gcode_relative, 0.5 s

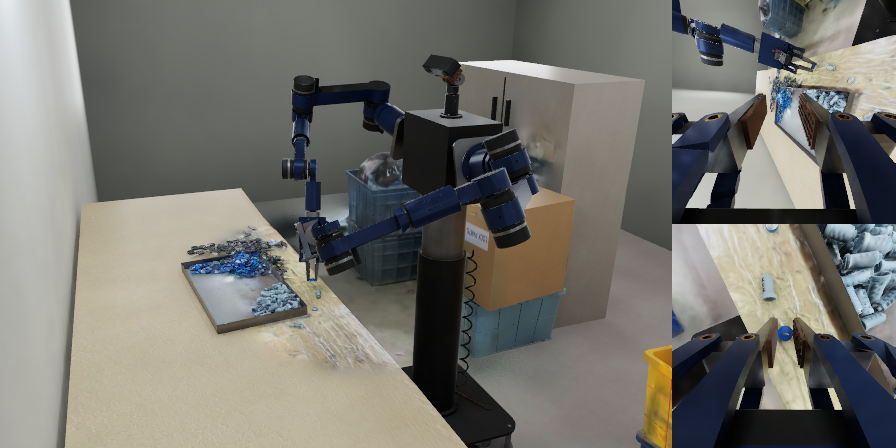R 414 25 43, 12 31 -94, 92 -38 -1, 16. L 509 247 250, -12 -89 -44, -17 45 -88, 33. Camera 945 1672 843, -33 -88 -34, -94 35 0

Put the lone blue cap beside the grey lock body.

T1 G91 G1 X1.1 Y-0.9 Z-17.0 A0.0 B0.0 C0.0 S9.5
T2 G91 G1 X0.0 Y0.0 Z0.0 A0.0 B0.0 C0.0 S34.0
